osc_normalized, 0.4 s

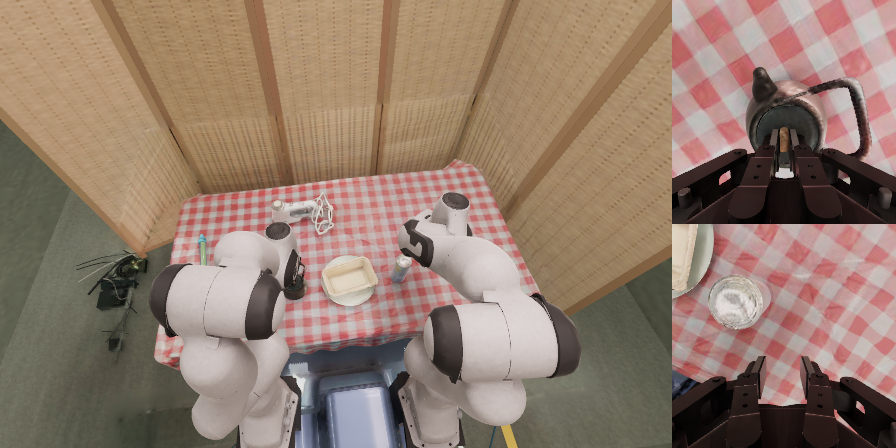R 384 -289 178, 0 0 -100, 57 -82 0, 32. L 373 180 82, 0 -1 -100, 90 -44 0, 8. Camera -144 36 1212, 55 -2 -83, -4 -100 -1

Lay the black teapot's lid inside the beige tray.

[0.000, 0.000, 0.000, 0.000, 0.000, 0.000, 0.25, -0.005, -0.011, 0.228, -0.002, -0.003, 0.002, 0.99]
